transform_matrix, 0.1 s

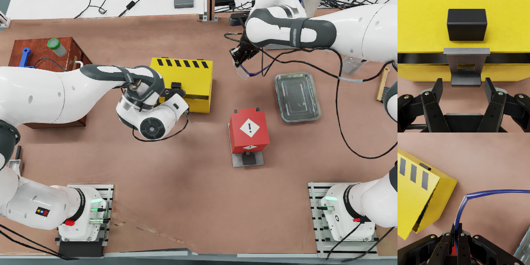R 534 -124 206, -10 25 -96, 34 -90 -27, 8. L 395 141 128, 60 -7 -80, -11 -99 0, 64. Camera -39 5 1038, 32 4 -95, -1 -100 -5
right matrix: 0.934 0.343 -0.098 0.534 0.357 -0.900 0.250 -0.124 -0.003 -0.268 -0.963 0.206; gripper: 0.008
left matrix: 0.792 -0.111 0.600 0.395 -0.089 -0.994 -0.067 0.141 0.604 0.000 -0.797 0.128; gripper: 0.064

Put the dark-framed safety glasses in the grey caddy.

right matrix: 0.934 0.343 -0.099 0.534 0.357 -0.900 0.250 -0.124 -0.003 -0.269 -0.963 0.205; gripper: 0.000
left matrix: 0.793 -0.112 0.599 0.395 -0.089 -0.994 -0.068 0.137 0.603 0.001 -0.798 0.122; gripper: 0.023
